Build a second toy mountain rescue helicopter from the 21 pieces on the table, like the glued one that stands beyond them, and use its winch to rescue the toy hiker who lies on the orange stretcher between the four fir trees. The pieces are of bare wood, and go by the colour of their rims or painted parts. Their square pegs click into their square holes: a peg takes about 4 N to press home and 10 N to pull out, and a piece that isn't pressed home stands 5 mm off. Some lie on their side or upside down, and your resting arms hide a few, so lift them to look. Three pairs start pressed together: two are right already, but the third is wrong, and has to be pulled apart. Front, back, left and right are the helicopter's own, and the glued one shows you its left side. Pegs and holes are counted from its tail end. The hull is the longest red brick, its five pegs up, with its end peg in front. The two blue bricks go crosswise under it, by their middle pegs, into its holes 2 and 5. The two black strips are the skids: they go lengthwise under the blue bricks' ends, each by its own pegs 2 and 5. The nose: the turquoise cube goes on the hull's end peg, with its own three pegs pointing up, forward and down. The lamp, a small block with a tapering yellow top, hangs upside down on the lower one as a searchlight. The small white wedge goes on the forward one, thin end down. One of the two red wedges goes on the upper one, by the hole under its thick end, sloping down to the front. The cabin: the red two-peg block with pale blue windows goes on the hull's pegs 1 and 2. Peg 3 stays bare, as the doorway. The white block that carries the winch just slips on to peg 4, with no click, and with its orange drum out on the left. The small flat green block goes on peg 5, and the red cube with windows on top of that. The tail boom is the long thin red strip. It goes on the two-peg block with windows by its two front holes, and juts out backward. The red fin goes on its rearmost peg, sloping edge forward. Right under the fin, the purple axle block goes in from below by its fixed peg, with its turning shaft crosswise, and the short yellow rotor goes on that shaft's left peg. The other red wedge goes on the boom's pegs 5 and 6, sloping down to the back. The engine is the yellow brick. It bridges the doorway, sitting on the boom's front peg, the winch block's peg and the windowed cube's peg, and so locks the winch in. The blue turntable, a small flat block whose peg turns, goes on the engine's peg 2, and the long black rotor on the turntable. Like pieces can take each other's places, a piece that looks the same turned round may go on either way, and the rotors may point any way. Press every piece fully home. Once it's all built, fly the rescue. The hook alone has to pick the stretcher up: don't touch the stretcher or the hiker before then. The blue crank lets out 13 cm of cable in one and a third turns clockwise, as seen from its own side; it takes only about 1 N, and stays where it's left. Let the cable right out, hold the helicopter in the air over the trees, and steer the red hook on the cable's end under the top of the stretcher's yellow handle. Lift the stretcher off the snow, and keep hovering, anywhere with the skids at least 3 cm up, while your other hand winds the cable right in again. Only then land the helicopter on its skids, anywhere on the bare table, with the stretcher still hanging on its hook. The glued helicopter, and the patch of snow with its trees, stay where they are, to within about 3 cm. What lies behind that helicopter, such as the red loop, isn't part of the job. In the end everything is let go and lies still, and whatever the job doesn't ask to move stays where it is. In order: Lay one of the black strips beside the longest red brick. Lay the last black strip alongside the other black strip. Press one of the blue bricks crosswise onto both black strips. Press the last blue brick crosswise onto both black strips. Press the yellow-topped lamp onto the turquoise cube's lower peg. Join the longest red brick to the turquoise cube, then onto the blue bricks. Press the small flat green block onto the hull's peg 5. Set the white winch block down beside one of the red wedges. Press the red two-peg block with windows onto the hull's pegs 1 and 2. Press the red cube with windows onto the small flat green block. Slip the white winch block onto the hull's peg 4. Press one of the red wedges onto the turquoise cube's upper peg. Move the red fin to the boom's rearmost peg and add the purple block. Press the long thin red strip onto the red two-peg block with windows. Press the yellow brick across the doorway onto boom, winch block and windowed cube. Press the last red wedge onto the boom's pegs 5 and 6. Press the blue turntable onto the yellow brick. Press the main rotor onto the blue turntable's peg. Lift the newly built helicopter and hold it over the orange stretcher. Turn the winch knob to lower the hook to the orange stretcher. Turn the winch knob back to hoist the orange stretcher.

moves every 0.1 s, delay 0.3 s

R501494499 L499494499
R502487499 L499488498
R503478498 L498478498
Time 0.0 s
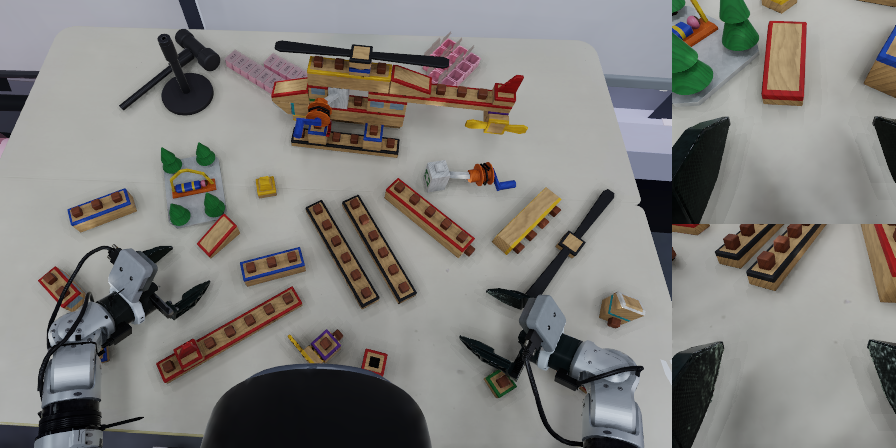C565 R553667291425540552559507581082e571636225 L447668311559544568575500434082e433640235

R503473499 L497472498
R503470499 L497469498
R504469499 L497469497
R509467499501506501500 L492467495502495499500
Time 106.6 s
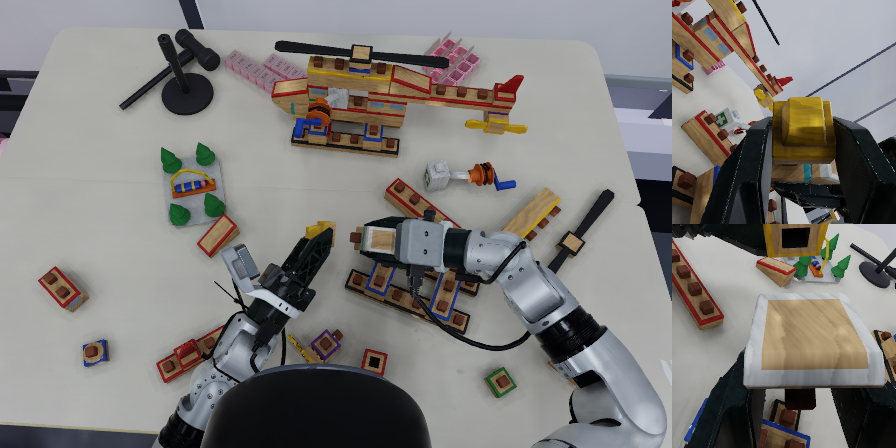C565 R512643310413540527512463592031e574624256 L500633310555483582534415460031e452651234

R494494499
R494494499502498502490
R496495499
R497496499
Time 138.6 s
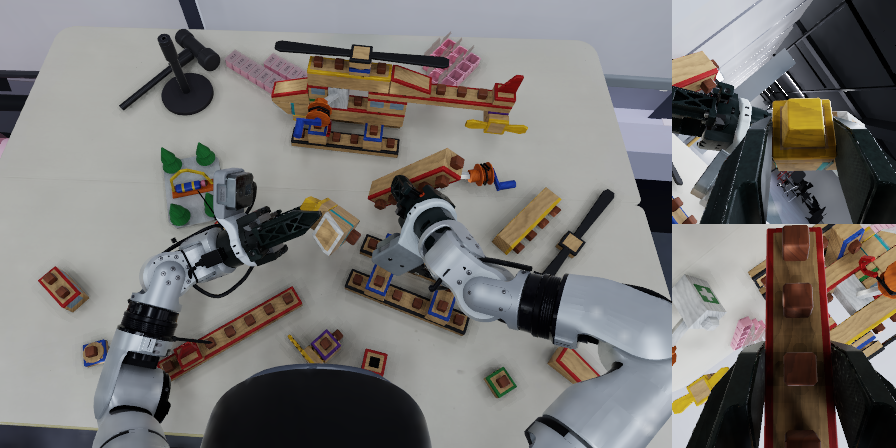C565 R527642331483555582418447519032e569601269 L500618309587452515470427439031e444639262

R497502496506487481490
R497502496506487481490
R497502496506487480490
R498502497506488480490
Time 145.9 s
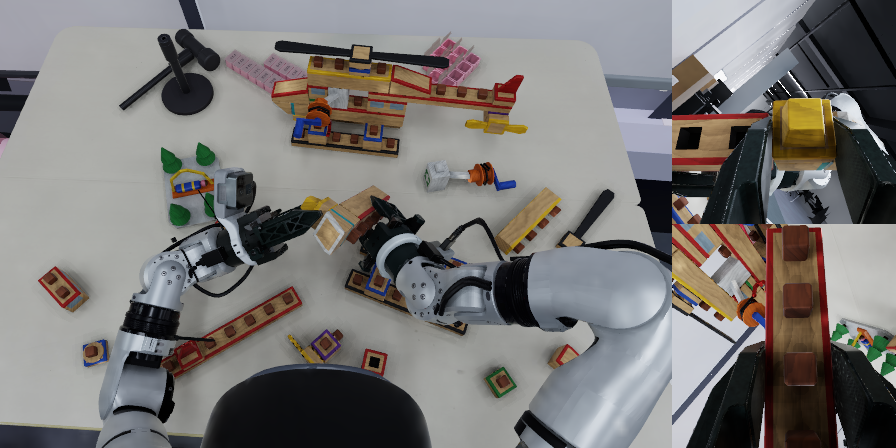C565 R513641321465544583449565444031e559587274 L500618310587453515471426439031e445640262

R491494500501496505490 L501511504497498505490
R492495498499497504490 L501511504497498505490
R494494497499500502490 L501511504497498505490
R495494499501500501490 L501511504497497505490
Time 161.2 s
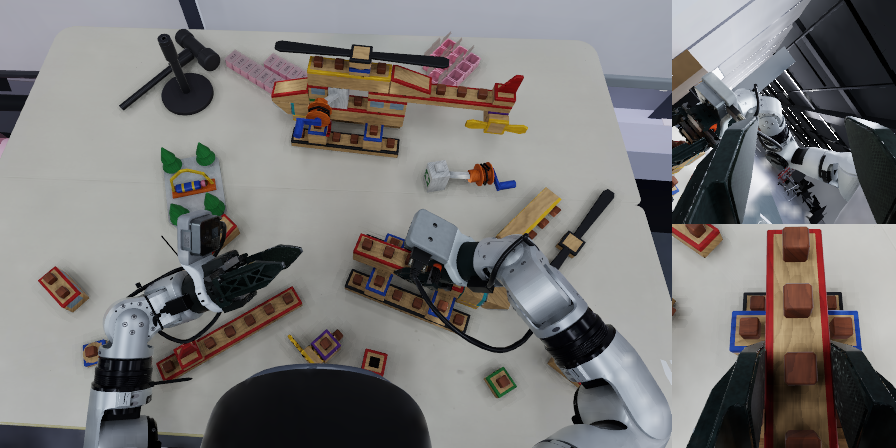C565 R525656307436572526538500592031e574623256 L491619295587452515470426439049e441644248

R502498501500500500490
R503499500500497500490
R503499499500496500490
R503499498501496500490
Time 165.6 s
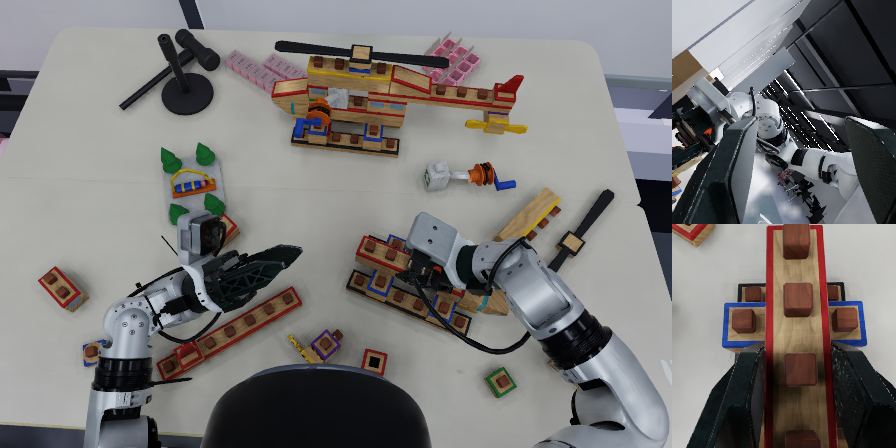C565 R526659307438574526541502591032e574624256 L491619295587452515470426439049e441644248

hold
hold
hold
R501494500
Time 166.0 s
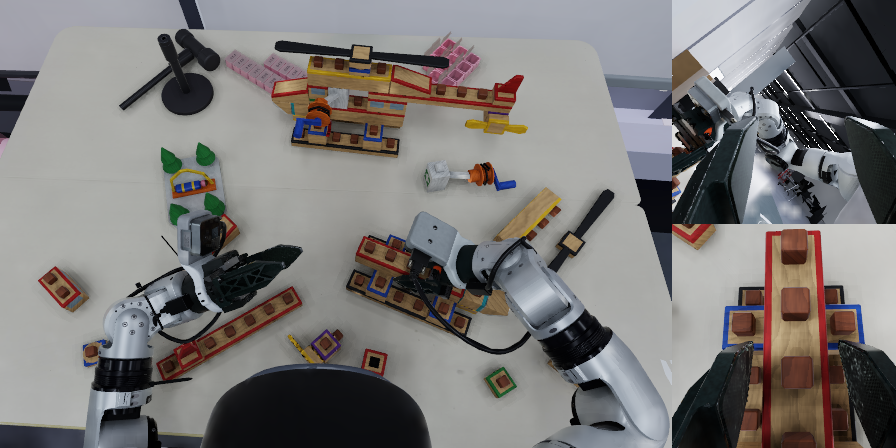C565 R526659307437573527540501591048e574624256 L491619295587452515470426439049e441644248

R502488499
R503480498
R502475495
R510473486500504501507
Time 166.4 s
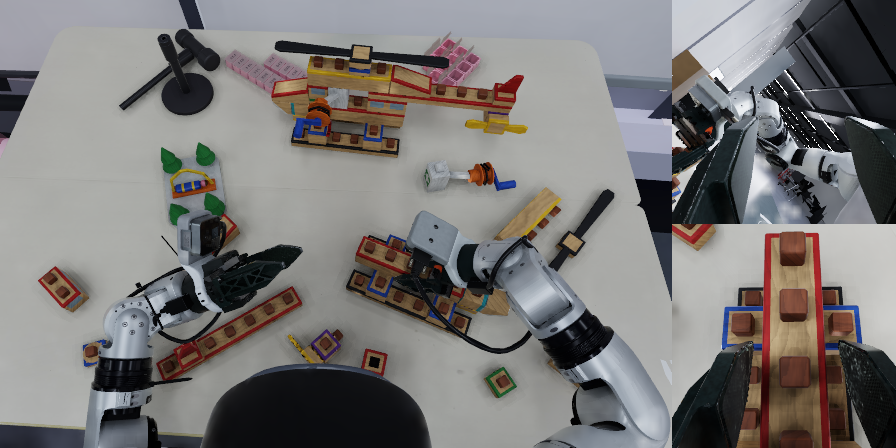C565 R527658307437573527540501591048e575623256 L491619295587452515470426439049e441644248

R518473477501507503507
R523481470503511504500
R522486471506512506500
R522492473508514506500
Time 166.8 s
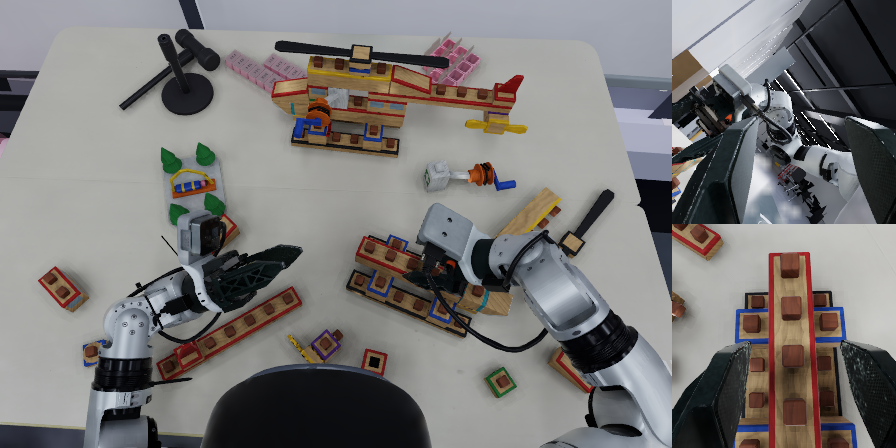C565 R530650304438573529543501590052e577619253 L491619295587452515470426439049e441644248

R522493478510515506500
R524495479511517506500
R526498478511518505500
R520498486509512502500
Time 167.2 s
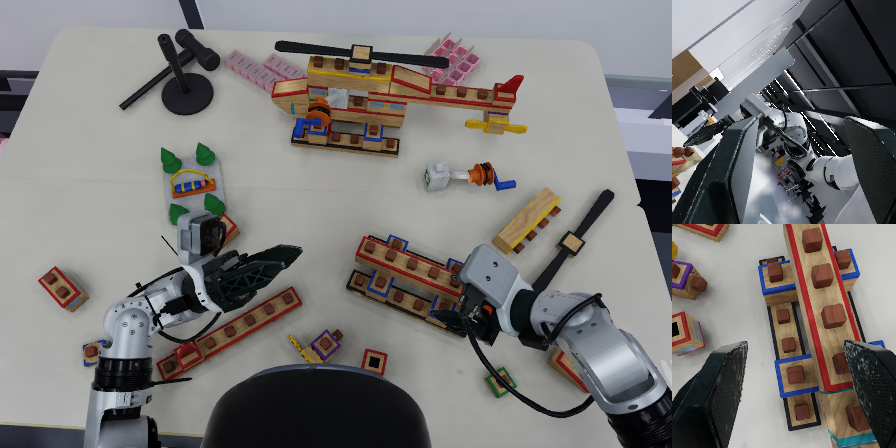C565 R539650292440569540558504581054e581618234 L491619295587452515470426439049e441644248

R519501485508511501500
R521506479506513502500
R517508479503512503500
R516509481504509501500
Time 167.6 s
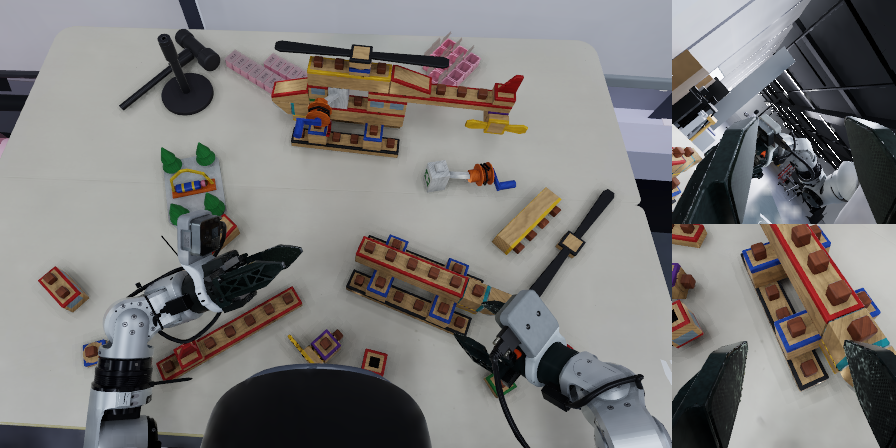C565 R547649285445560558573501568054e576623214 L491619295587452515470426439049e441644248

R515513480503507502500e480495474
R518518477501509503500e477494474
R512514482500506502500
R509513485500505502500
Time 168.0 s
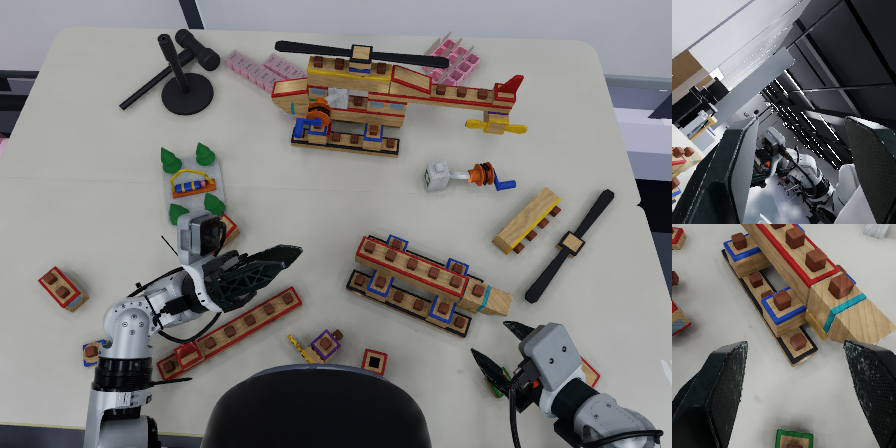C565 R553652278453555569582499557054e568624203 L491619295587452515470426439049e441644248

R507514486499503502500
R506514486498503502500
R504512487498502501500
R503510488498502501500
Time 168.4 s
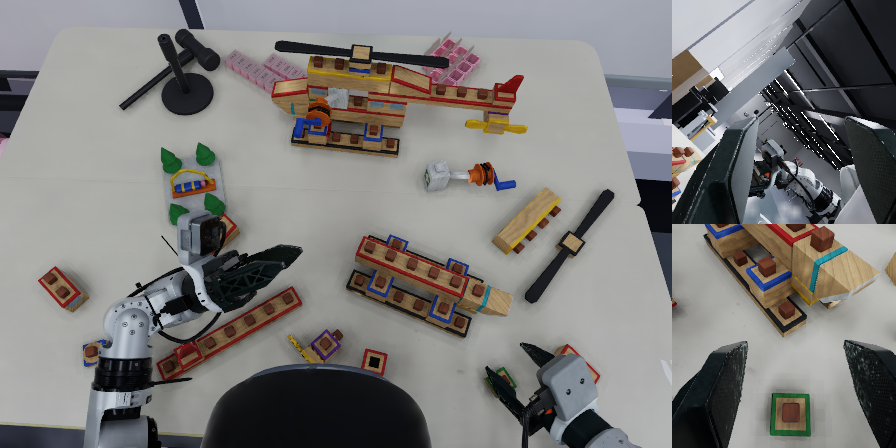C565 R558656274457552574586499550054e562623197 L491619295587452515470426439049e441644248

R503510489498502502500
R503510489498502502500
R502510489498502502500
R501508490498501501500
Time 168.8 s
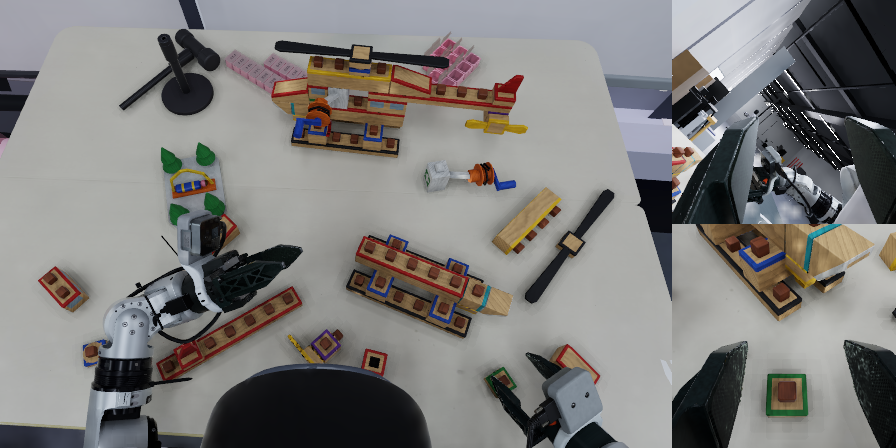C565 R560658271459551576588499548055e559624196 L491619295587452515470426439049e441644248

R500506492497501501500
R499505493497501501500
R498505493497501502500
R498504493497501502500
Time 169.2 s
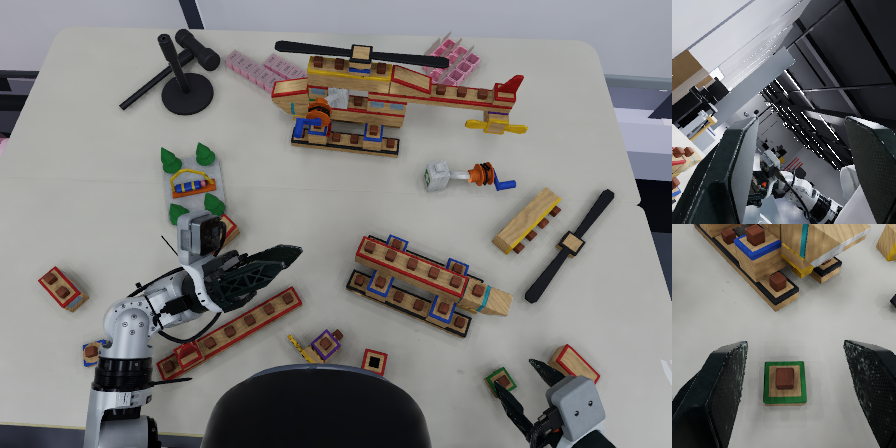C565 R562660270460550577588499547055e558625195 L491619295587452515470426439049e441644248

R498504494497501502500
R498502496
R498501498
R498500499
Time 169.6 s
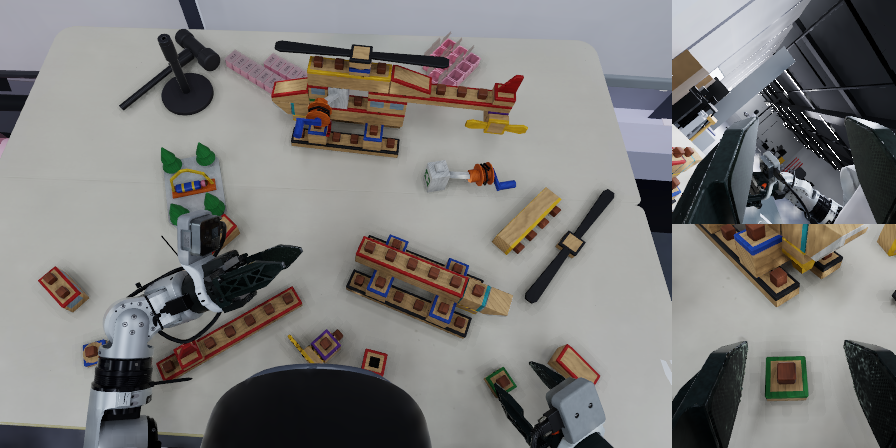C565 R562661269460551576589500547055e558625195 L491619295587452515470426439049e441644248

hold
hold
hold
hold
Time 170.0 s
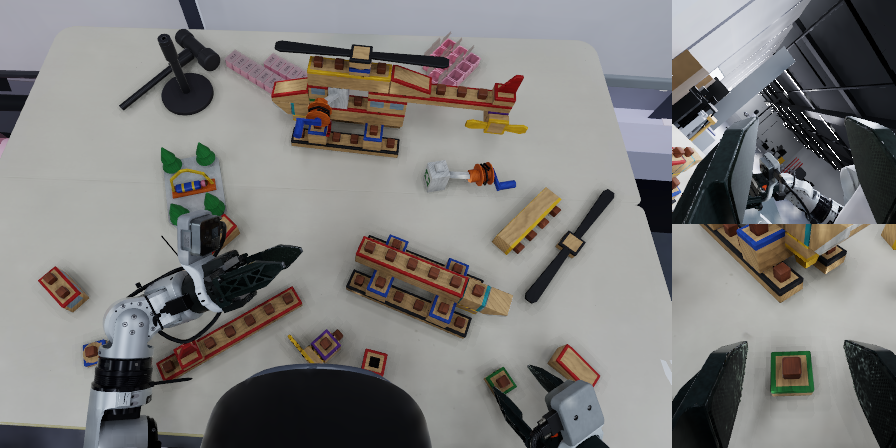C565 R561661268460551576589501546055e557624195 L491619295587452515470426439049e441644248

R499509501500499500500
R498517502
R500517501
R500515500
R500513502
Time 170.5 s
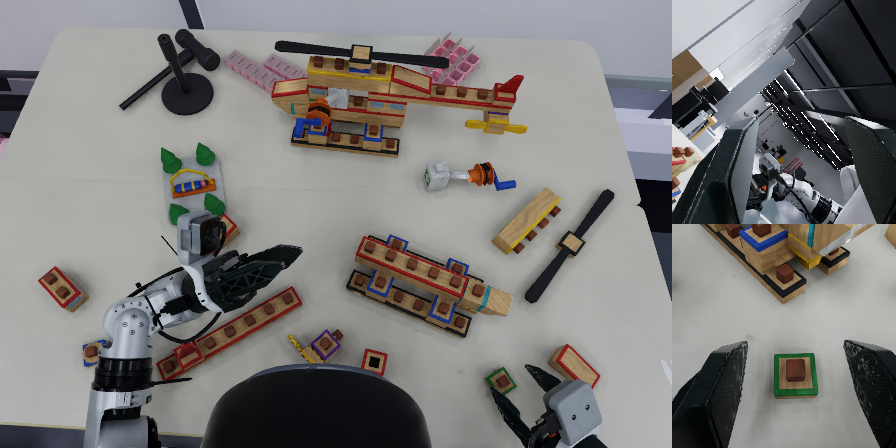C565 R561662268459551576588502547055e557625195 L491619295587452515470426439049e441644248

R500510502
R500510501
R500510501
R499510502
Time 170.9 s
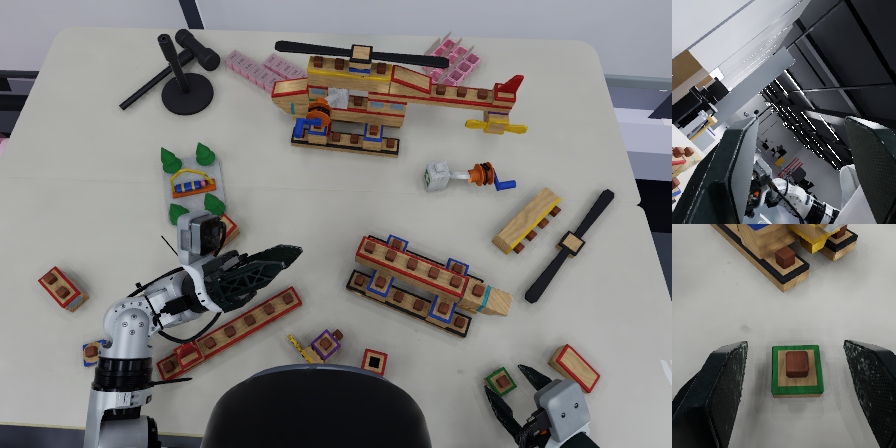C565 R560667269458551575588502547055e557628197 L491619295587452515470426439049e441644248

R500507502
R500507502
R500508502
R500507502
